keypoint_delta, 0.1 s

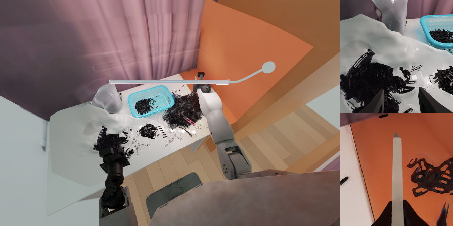R 216 682 661, -2 61 79, 100 0 2, 13. L -253 581 151, -32 37 87, 94 0 34, 38. Base. Head -26 58. Camera 742, 1 86 52, 100 -1 0

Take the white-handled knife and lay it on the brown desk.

R487510538522503497496504495 L500500500504500501496500499 B500500500
